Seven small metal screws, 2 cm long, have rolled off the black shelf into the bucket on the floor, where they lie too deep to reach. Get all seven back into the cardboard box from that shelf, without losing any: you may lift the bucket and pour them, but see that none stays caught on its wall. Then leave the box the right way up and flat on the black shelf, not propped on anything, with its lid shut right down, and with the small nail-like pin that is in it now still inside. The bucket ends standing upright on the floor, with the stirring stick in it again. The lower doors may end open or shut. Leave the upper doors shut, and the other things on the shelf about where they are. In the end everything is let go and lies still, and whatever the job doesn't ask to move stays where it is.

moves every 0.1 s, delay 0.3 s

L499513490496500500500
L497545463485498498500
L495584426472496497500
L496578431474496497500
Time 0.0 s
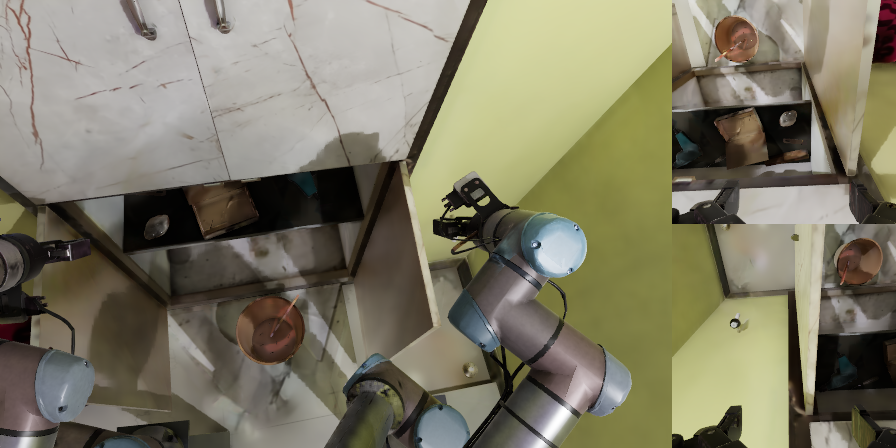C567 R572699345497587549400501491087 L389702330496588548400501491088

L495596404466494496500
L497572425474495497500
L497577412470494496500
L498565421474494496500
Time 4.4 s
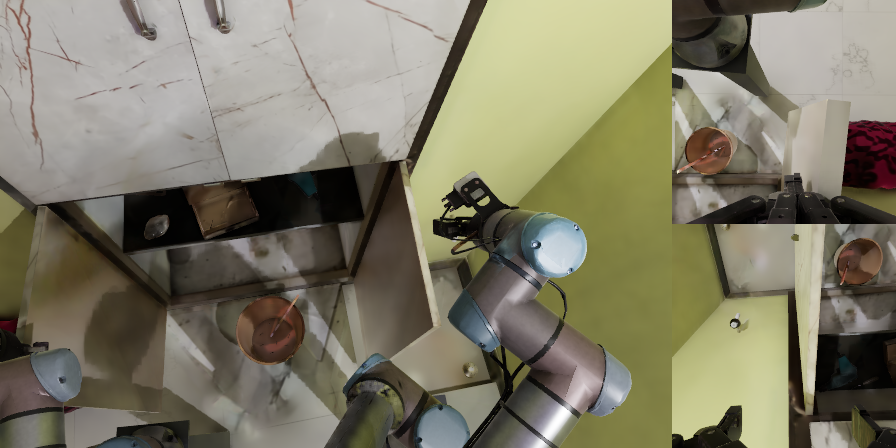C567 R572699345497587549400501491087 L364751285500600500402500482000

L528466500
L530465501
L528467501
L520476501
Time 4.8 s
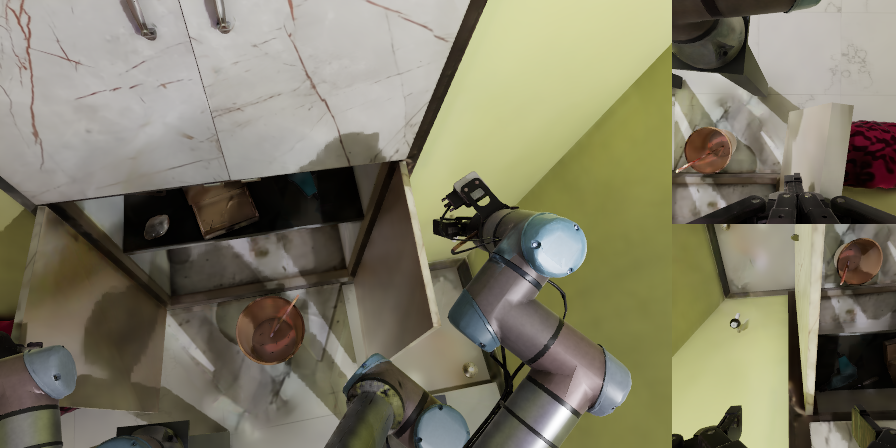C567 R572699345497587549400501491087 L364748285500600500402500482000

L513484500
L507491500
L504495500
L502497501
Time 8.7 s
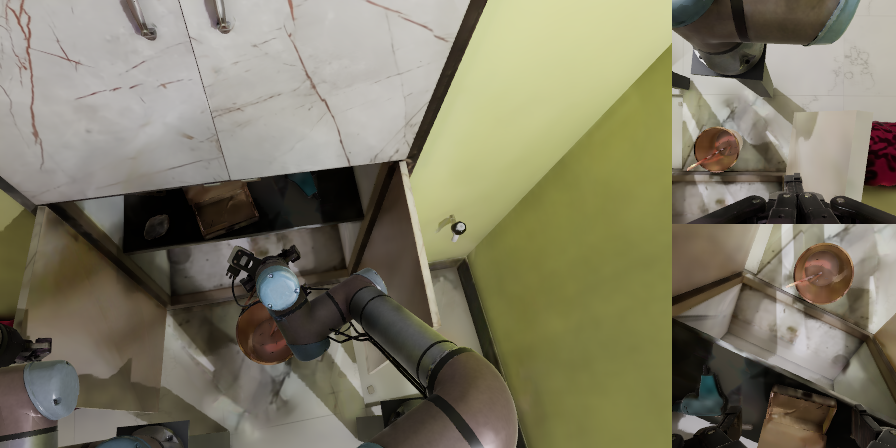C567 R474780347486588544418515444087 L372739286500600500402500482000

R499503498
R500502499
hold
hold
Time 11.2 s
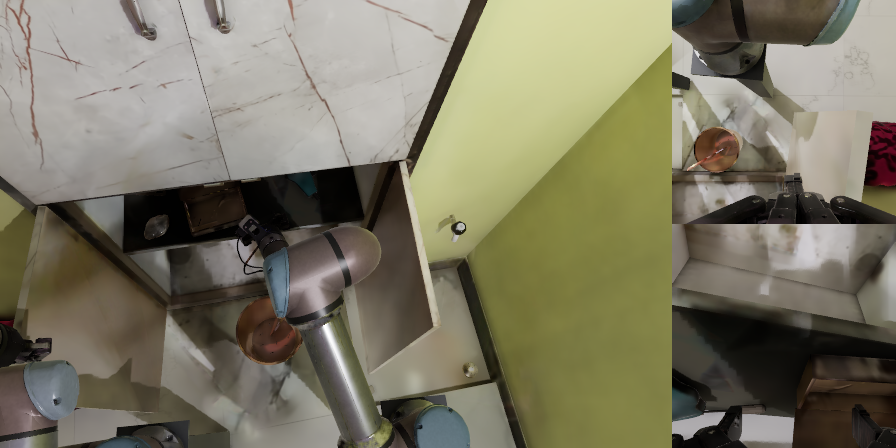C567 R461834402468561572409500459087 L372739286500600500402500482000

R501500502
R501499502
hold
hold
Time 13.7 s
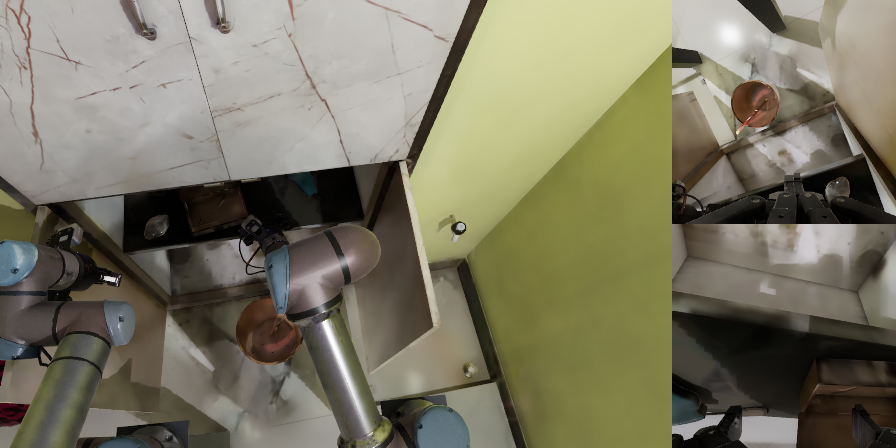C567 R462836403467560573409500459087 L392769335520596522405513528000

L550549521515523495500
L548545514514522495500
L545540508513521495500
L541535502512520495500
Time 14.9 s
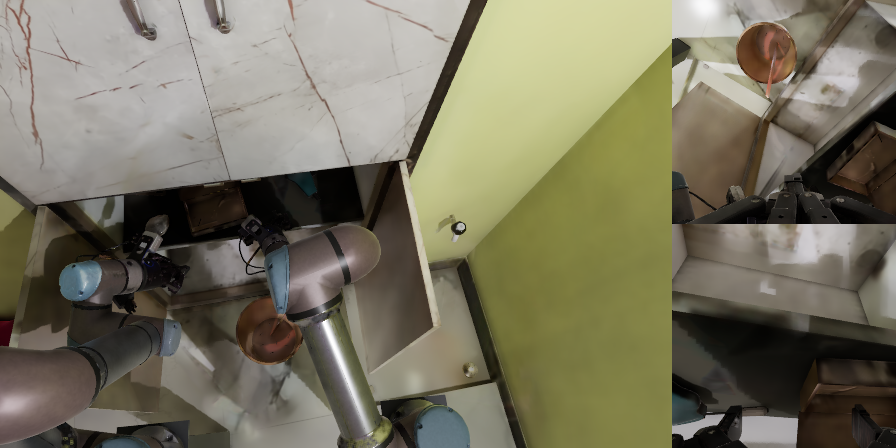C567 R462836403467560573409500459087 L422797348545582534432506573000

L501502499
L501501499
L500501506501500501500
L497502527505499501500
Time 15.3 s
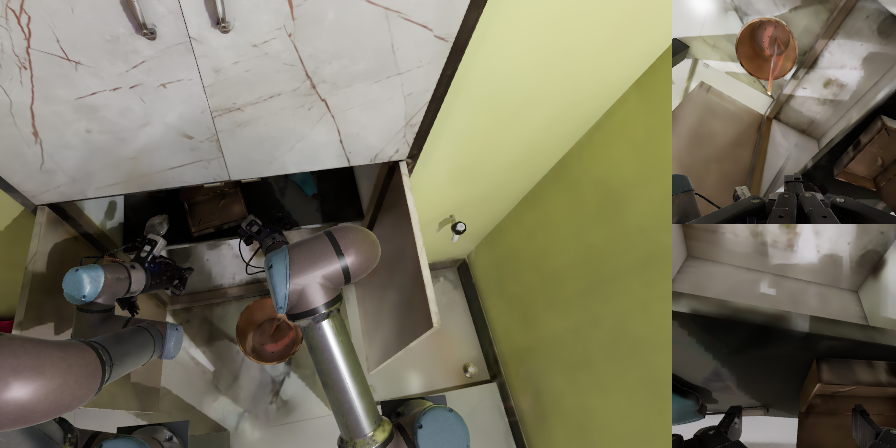C567 R462836403467560573409500459087 L424799347547581535435505576000

L494503557510498503500
L488507591516496504500
L482512620521494506500
L484511601518495505500
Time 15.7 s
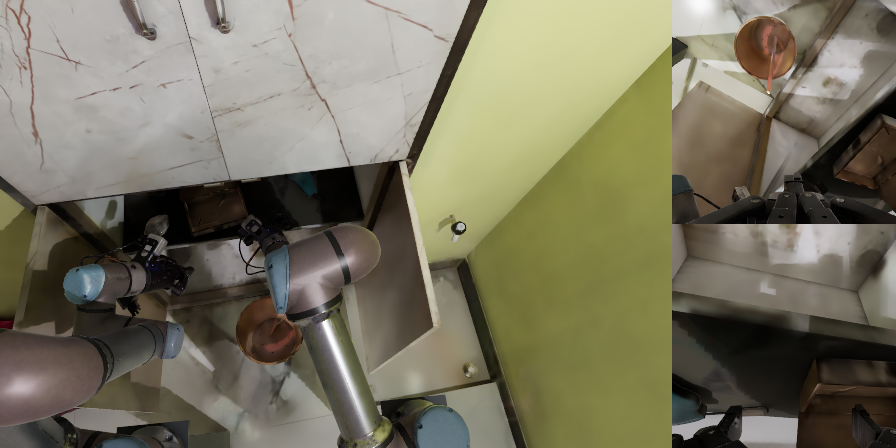C567 R462836403467560573409500459087 L424799349547581536435504576000

L479517613521494505500
L474524619523493506500
L468531626526492507500
L473527599521493506500
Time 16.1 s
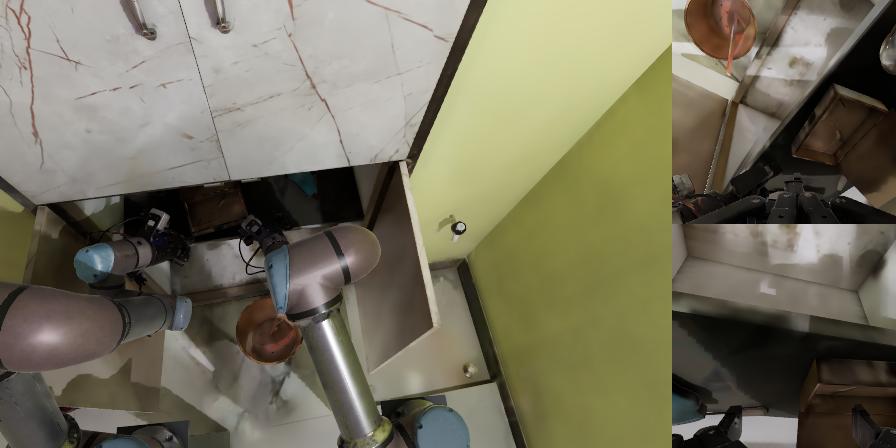C567 R462836403467560573409500459087 L421801373542576549433491573000

L470530593522492506500
L470532581520492505500
L470531571519493505500
L475526556515494504500
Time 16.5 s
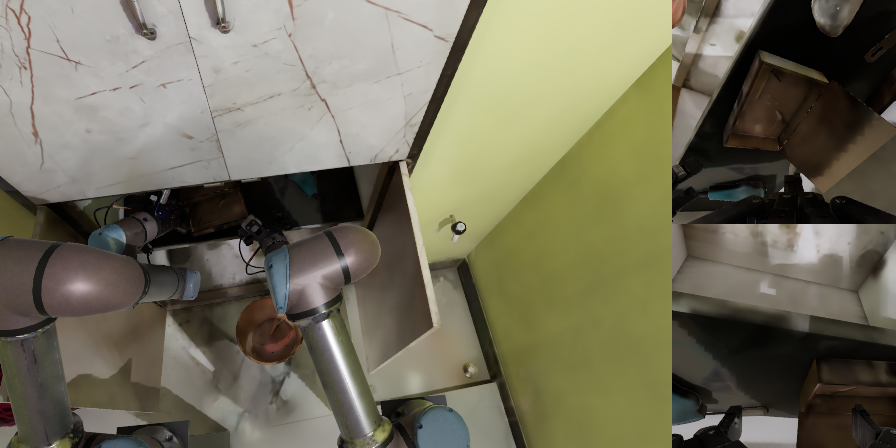C567 R462836403467560573409500459087 L415807401536567565430474566000

L482518537510496503500
L489511522506497501500
L493506511503498501500
L496503506
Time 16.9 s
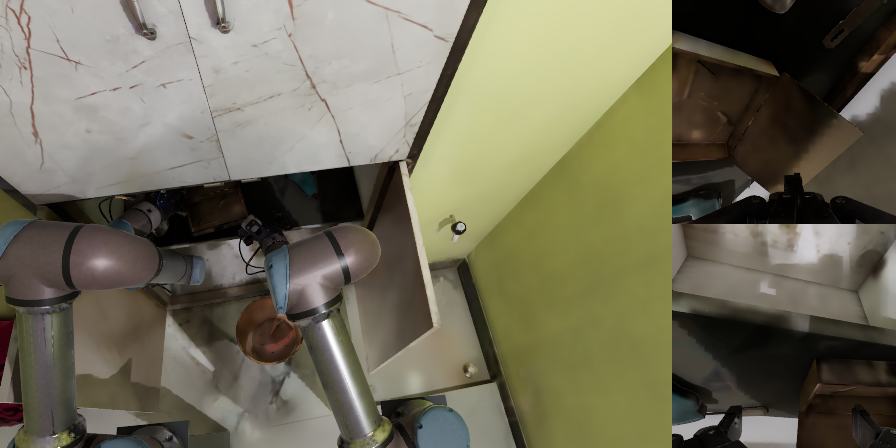C567 R462836403467560573409500459087 L408815418529557576428461557000

L497501503
L498500502
L498499501
hold
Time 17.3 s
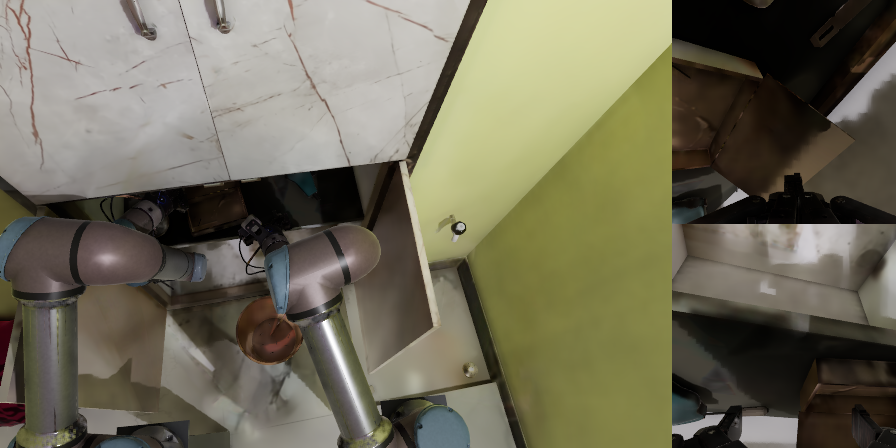C567 R462836403467560573409500459087 L407817422527555579427458554000

hold
hold
hold
hold
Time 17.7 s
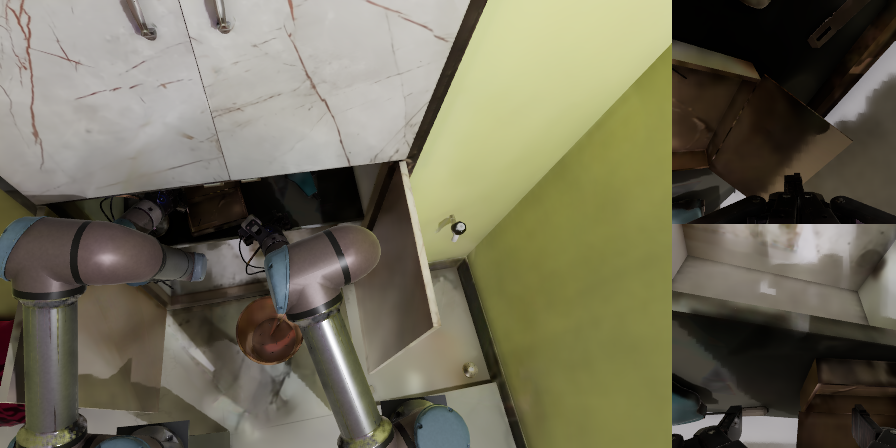C567 R462836403467560573409500459087 L406817422527555579427458554000

R494501499500501500460 L500501503
R488501499500503500460 L498503506
R482501498500504500460 L497505510
R484501498500504500490 L498505509
R482501498500504500467 L497507509
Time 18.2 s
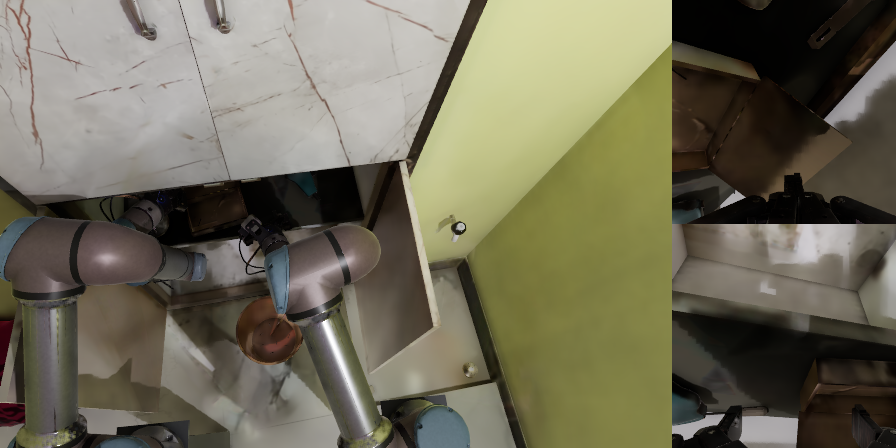C567 R461836403467560573409500459087 L406817422527555579427458554000

R481501498500505500483 L497508510
R479501498500505500492 L496508511
R481504503500504500492 L495510513
R484506508 L494511515
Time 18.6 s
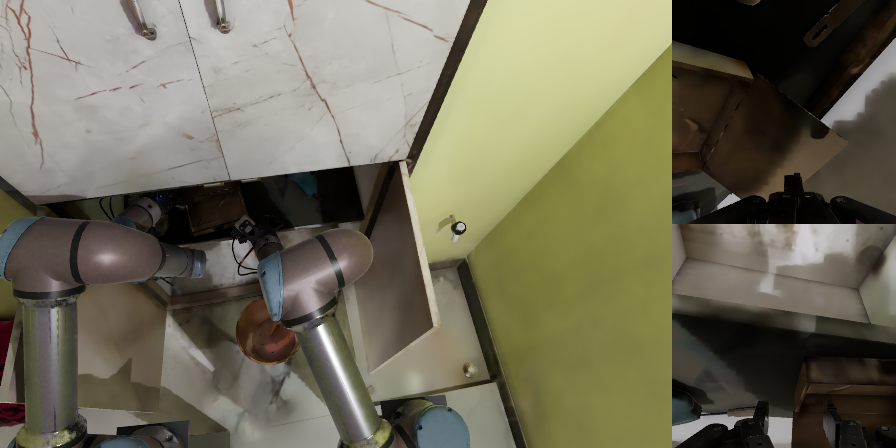C567 R458836403470560574407500462047 L405817424527555579427458553000

R489506508 L495510513
R492508512 L495510514
R493509514 L495511515
R495508512 L496509512
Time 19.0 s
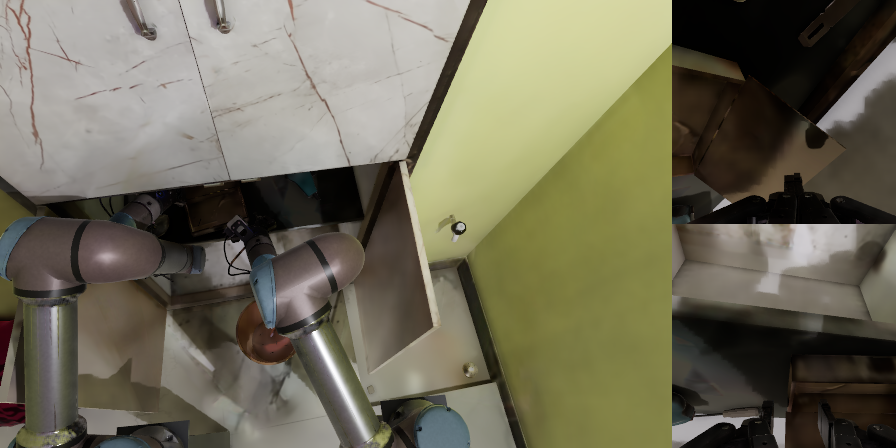C567 R453837404472560575406500466039 L404819427527555579427458553000

R496509514 L496510513
R496509515 L495510513
R497508513 L496509511
R497509514 L497507508
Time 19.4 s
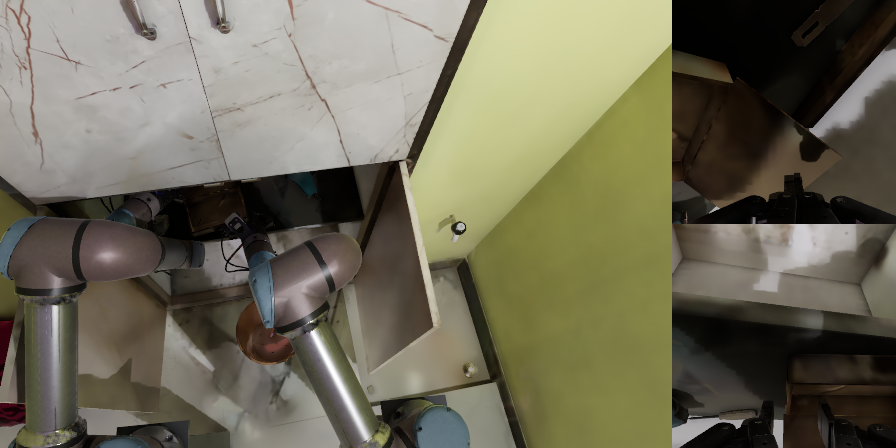C567 R451839406473560575406500466039 L403821431527555579427458553000

R497509514 L499505504
R497509513 L500504502
R496509513 L500503500
R496508512 L500503500
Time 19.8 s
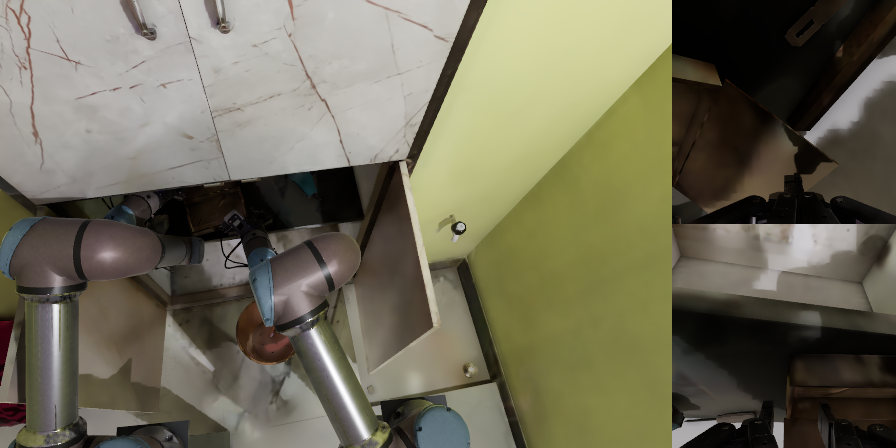C567 R450841410473560575406500466039 L402822434527555579427458553000

R497508511
R497507511
R498506508
R498505507
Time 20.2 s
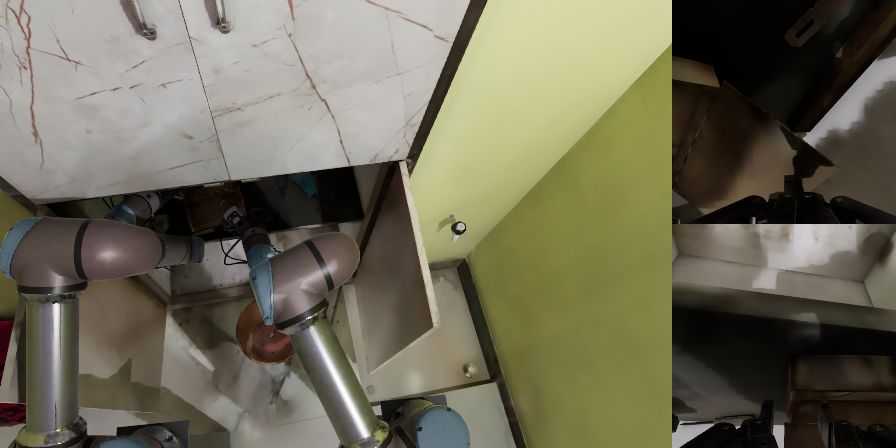C567 R449843413473560575406500466039 L401823434527555579427458554000

R498505506
R499506506
R499506506
R499506505
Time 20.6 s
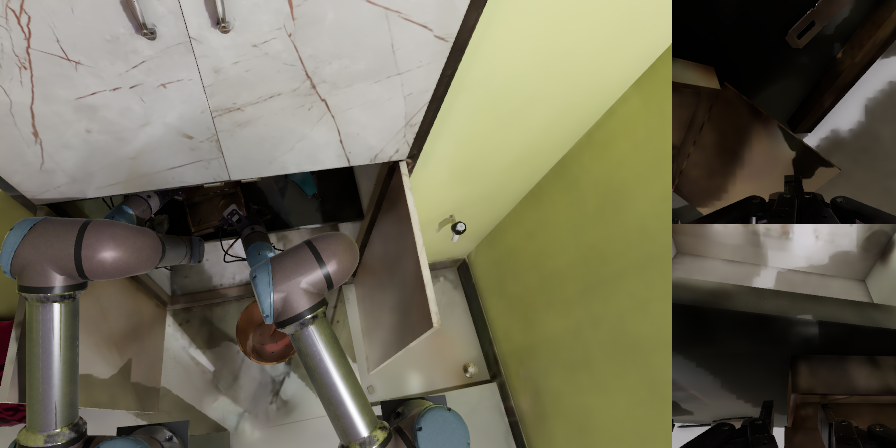C567 R449844415473560575406500466039 L401823434527555579427458554000

R499505505
R499505504
R499503504
R499503503
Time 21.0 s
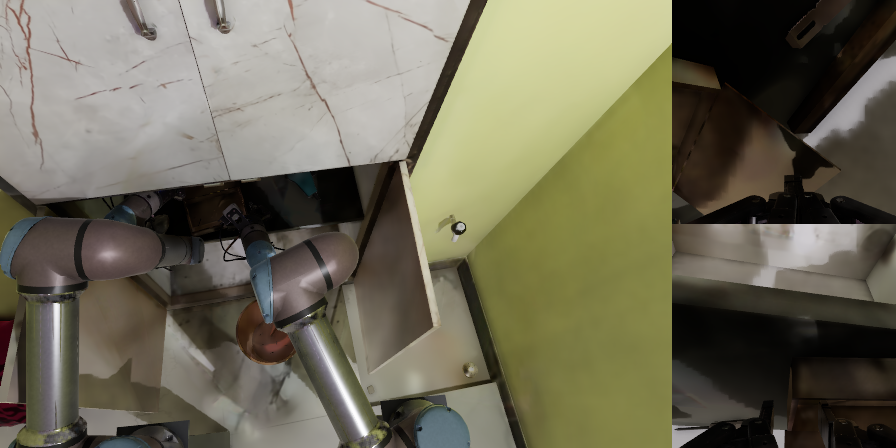C567 R448846416473560575406500466039 L401824434527555579427458554000

R500503503
R500504502
R500504502
R500504502
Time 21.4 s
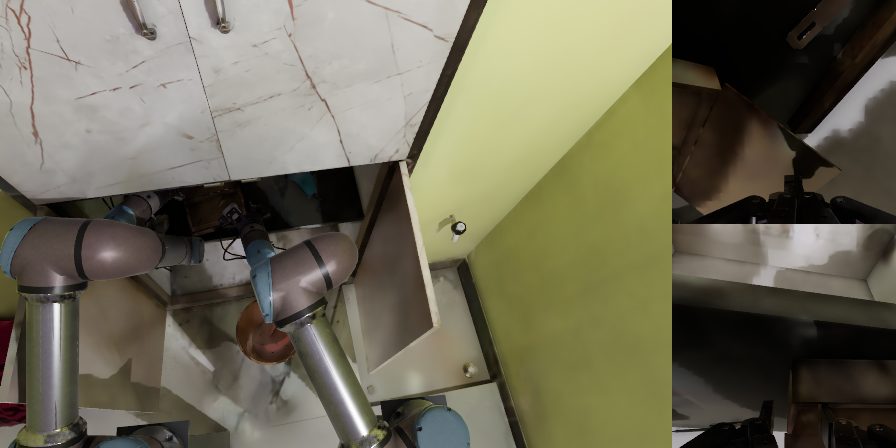C567 R448846417473560575406500466039 L401824434527555579427458554000

R500504502
R500504503
R500504503
R500504503
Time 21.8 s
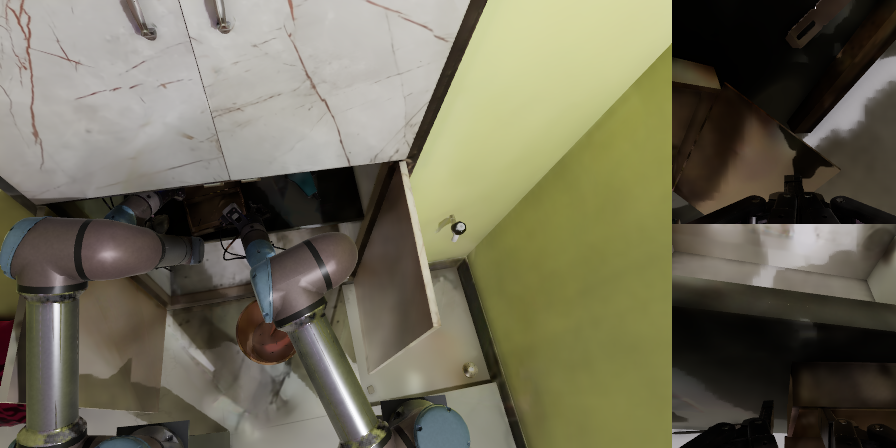C567 R448847417473560575406500466039 L401823434527555579427458554000

R499504502
R499504502
R500503502
R500502501
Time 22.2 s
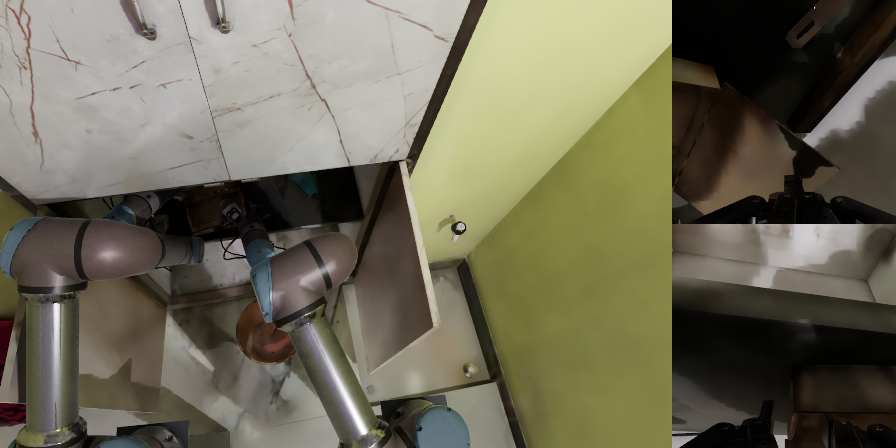C567 R448848418473560575406500466039 L401823434527555579427458554000

hold
hold
hold
R500500500500500500461
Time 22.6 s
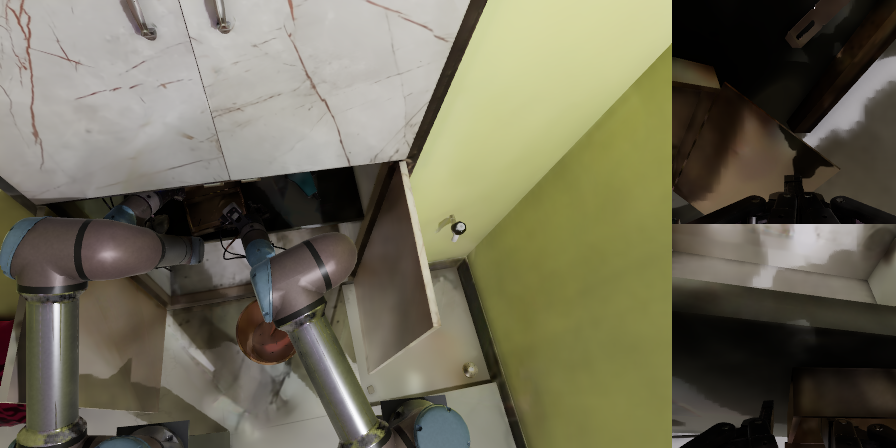C567 R448849418473560575406500466039 L401823434527555579427458554000

R500499500500500500461
R500499500500500500461
hold
R500499500500500500476
R500499500500500500492
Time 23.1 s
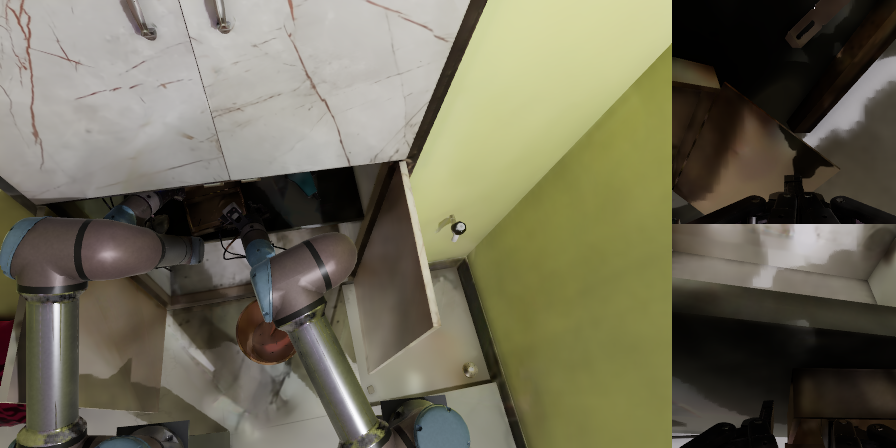C567 R448849418473560575406500466031 L401823434527555579427458554000

R500499500500500500494
R500499500500500500494
R500499500500500500494
hold
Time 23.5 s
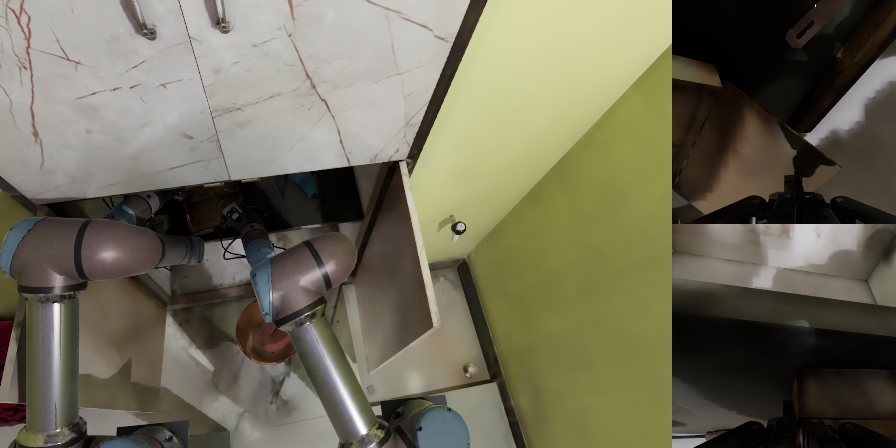C567 R448849418473560575406500466006 L401823434527555579427458554000

R501498500 L500504504
R502497500 L499508509
R503497500 L499510511
R507497498500502500494 L503513511500502500500
R510498496500503500494 L507513511500503500500
R513499495500505500494 L512513511500505500500
R516499494500505500494 L516513510500505500500
R515499494501505500494 L516512509500505500500
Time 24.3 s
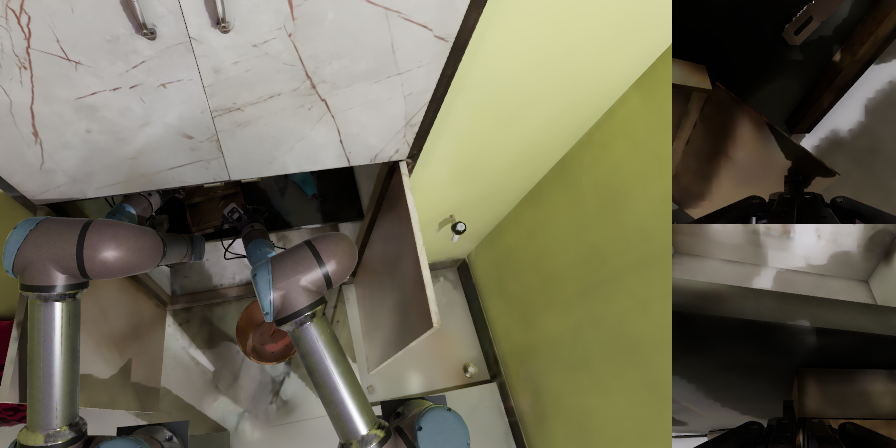C567 R448849418473561575406500466006 L402825437527554579427458554000

R515499494501505500494 L518512508500505500500
R516500494501505500494 L519512508499505500500
R515500494500505500494 L519512507499505500500
R515500494500505500494 L519512507499505500500
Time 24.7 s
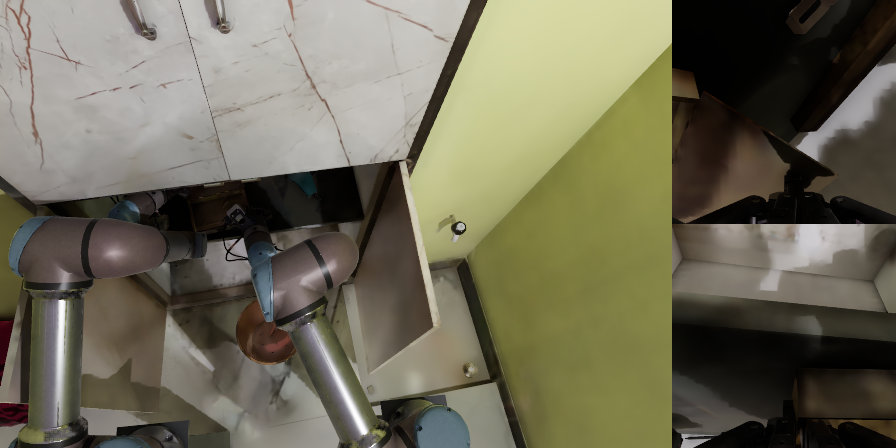C567 R452848416476561576405500470006 L405827439530554578429458556000

R515499494500505500494 L518511506500505500500
R514499494500504500494 L517511505500505500500
R512499495500504500494 L515509504500504500500
R510500496500503500494 L514509504500504500500
